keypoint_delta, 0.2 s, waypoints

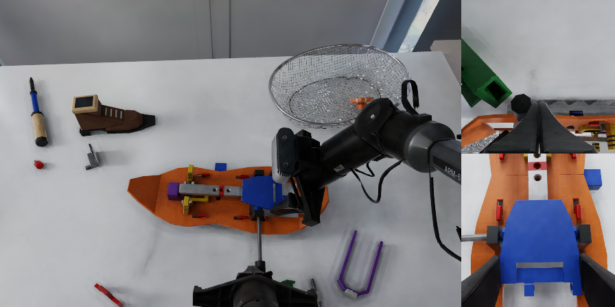R 82 582 312, -56 82 3, 4 -1 100, 66. L 33 588 169, 1 76 64, -100 -1 3, 0. Camera 643, 0 83 56, 100 0 0

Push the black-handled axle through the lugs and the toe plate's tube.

R500500500502500540499500459 L506501500504501499504500498
